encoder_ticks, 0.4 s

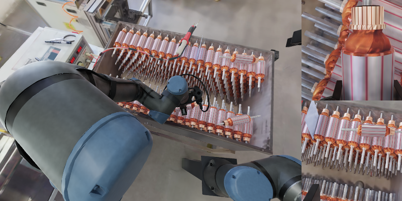R joints -73 -53 -112 -76 81 15, 373 -375 484, 51 -2 -86, -3 -100 1, 88. L joints -124 -118 -124 -18 80 43, 335 -141 14, 4 -25 -97, -98 -20 1, 48. Camera 82 -8 793, 34 7 -94, 8 -100 -4
1214,1448,773,1187,2967,2215,88,641,711,633,1844,2955,2537,48

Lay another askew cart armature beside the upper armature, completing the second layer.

1214,1448,773,1187,2967,2215,88,622,850,705,1576,3017,2523,8
